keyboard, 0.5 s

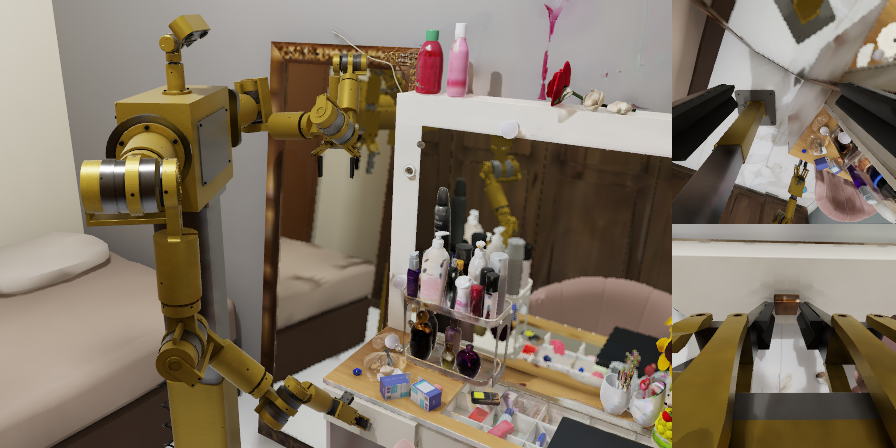R 67 1053 1330, 41 71 58, 82 -1 -57, 25. L 1 547 1937, -1 100 1, 100 1 -10, 91. Camera 1104, 0 34 94, 100 0 0

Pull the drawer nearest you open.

R> a14 r1 s20 i1 x13
